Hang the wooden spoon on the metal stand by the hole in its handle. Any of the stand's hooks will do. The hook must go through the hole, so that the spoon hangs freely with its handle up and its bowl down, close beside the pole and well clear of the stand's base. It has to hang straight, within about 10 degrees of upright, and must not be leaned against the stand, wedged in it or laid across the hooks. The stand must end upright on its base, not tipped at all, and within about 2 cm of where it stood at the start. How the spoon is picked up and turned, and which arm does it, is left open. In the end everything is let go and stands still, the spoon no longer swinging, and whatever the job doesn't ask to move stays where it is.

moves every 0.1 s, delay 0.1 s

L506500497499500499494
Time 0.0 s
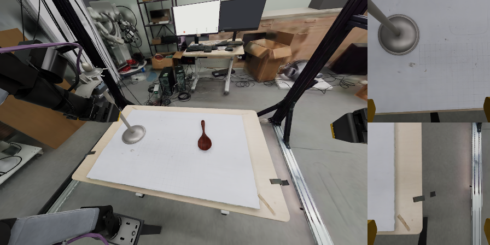C547 R600567292508588546598501482093 L429569324511589544598498480093

L511500494499499498494
L527502486496497495490
L541503478493495492493
L555505489491493491490
L560507503489490490493
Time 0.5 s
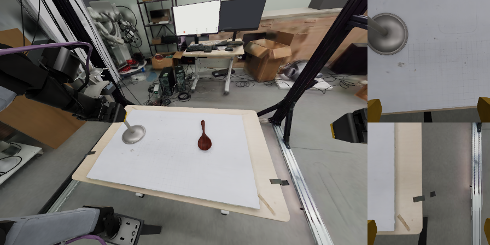C547 R600567292508588546598501482093 L441569322516590541597493478079

L559512526490489492490
L556516544491488494493
L554521551494488495490
L554520554497490495493
L555523552500491495490
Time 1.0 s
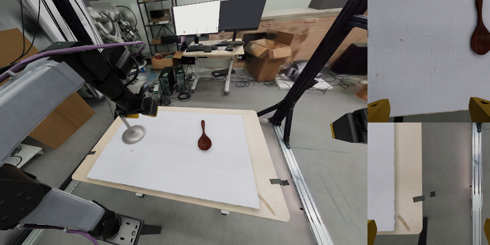C547 R600567292508588546598501482093 L466579335519594528598485487063

L556526551501492496493
L557533547500493496490
L557537545500494497493
L556542541500494497490
L556546538501495497494
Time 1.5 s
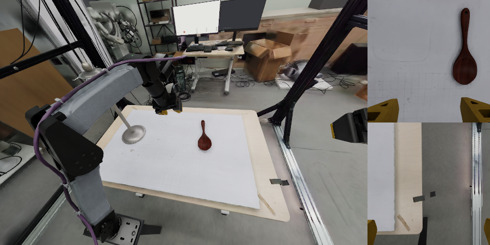C547 R600567292508588546598501482093 L488595352519595525598482492048

L555550532501495497500
L555552530501495497500
L551552525501495497500
L548551521501495497500
L539544514501496498500
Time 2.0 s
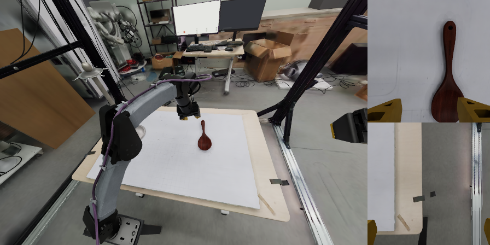C547 R600567292508588546598501482093 L508618361520595523598481495045

L533537512501496498500
L524525509501496498500
L517517508502497498500
L510509505501497499500
L507505504
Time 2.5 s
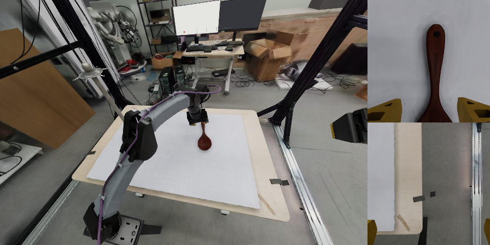C547 R600567292508588546598501482093 L516628363521595523598479497045

L506505502
L504507500
L503508499
L503508499
L503507499
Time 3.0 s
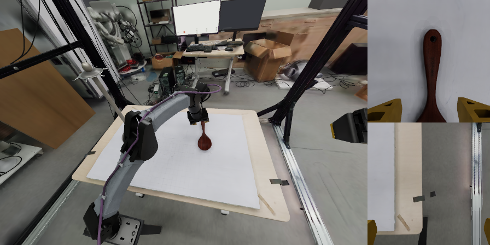C547 R600567292508588546598501482093 L517628364521595524598479498045

L502504500
hold
L500498501
hold
hold
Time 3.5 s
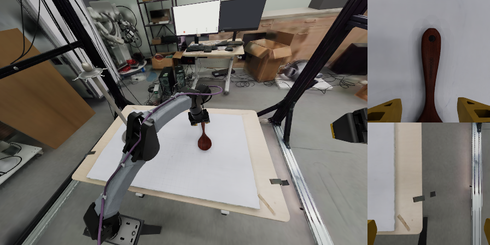C547 R600567292508588546598501482093 L518629364521595524598479499045

hold
hold
L500503498500501501487
L501506496500501501487
L504513495499502502493
L506519493498503502500
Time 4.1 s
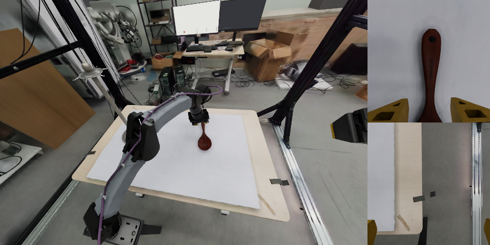C547 R600567292508588546598501482093 L518630364520595524598479499033

L507523495498504503500
L507527497498504503500
L506525500499504502500
L504519502500503501500
L505511504501503500500
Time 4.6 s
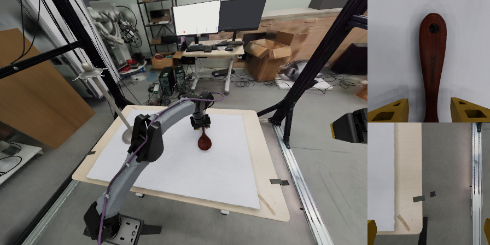C547 R600567292508588546598501482093 L519639362517596520598483498033

L505508505502503499500
L505507504502503499500
L503506502501503500500
L502506501
L502506500
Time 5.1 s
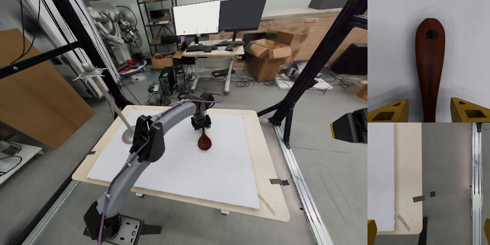C547 R600567292508588546598501482093 L520640363518596521598482498033

L502505500
L502502500
L501501500501503500500
L501501500501502500494
L501501500501502500494
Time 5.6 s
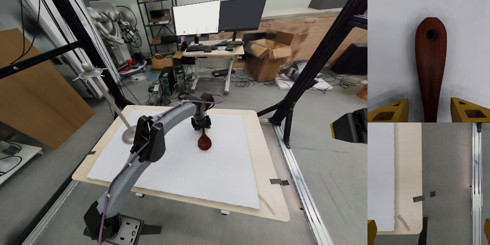C547 R600567292508588546598501482093 L520641363518596522598482496031

L500502499
L500502498
L499502498
hold
L499499499500500500472
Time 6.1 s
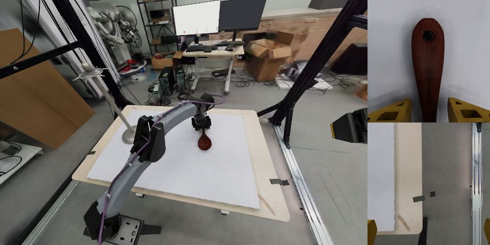C547 R600567292508588546598501482093 L521642363519596522598482495028

L499499499500500500472
L500498499499500500486
L500498499499500500486
L500498499499500500486
L499491498
L499484497
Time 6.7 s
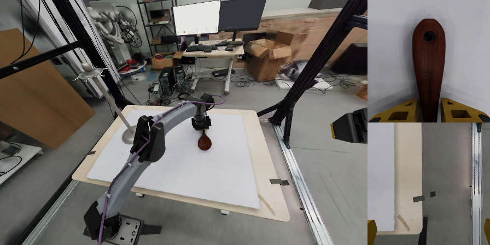C547 R600567292508588546598501482093 L521642363518596522598482495015

L496472494
L493463491
L489459487
L487451484
L492453489503500497490
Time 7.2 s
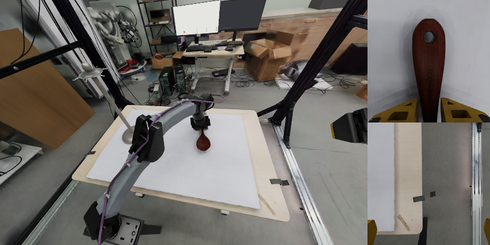C547 R600567292508588546598501482093 L517638360515597519599485495015

L497461495503500496490
L500474499503500497490
L500484499
L500485499
L500485499
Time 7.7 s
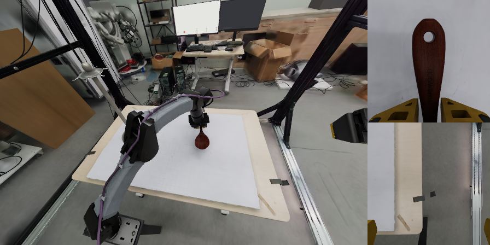C547 R600567292508588546598501482093 L517631359517596520599484495015

L500485499
L500486499
L500489500
L500494500
hold
L500502499
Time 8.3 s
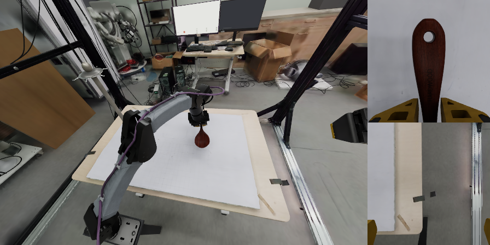C547 R600567292508588546598501482093 L516627359518596522598482495015

L500502500
L501502501
L501502501
hold
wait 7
L500502500
